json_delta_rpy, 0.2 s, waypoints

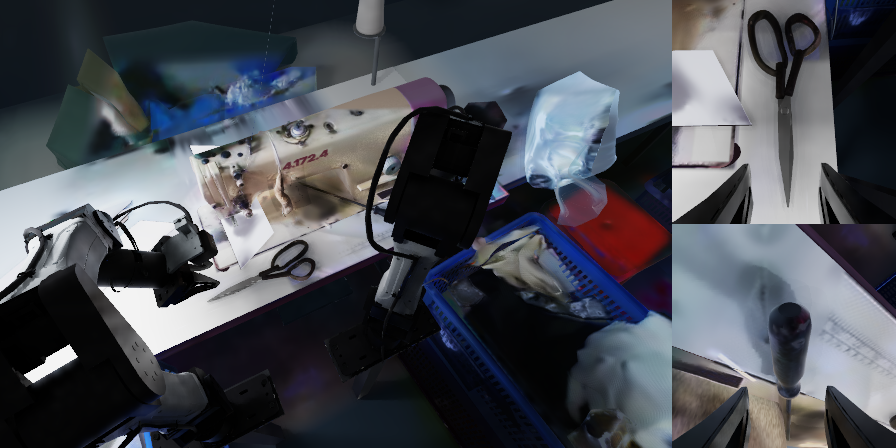R 217 -323 52, 26 22 -94, -62 78 2, 45. L 217 88 100, 0 -64 -77, -100 -2 2, 40. Camera -126 2 703, 47 -24 -85, -44 -90 0

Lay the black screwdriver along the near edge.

{"right": {"position": {"x": 0.9, "y": 6.2, "z": -26.7}, "rotation": {"roll": 0.2, "pitch": 0.0, "yaw": 0.1}}, "left": {"position": {"x": 0.0, "y": 0.6, "z": 0.2}, "rotation": {"roll": -0.2, "pitch": 0.1, "yaw": 0.0}, "grip": 0.40}}
